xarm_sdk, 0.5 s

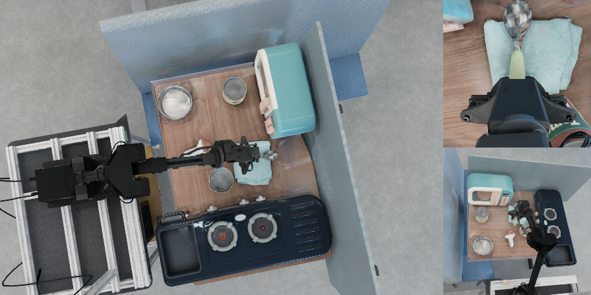R 405 -4 28, 1 -1 -100, -13 -99 1, 21. Camera 344 -18 964, 1 5 -100, 99 -16 0
arm.set_servo_cartesian([405.5, -4.5, 28.4, 179.5, -0.7, -7.5])
arm.set_gripper_position(355)

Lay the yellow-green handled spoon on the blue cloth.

arm.set_servo_cartesian([405.1, -11.6, 21.3, 179.7, -0.1, -8.5])
arm.set_gripper_position(156)
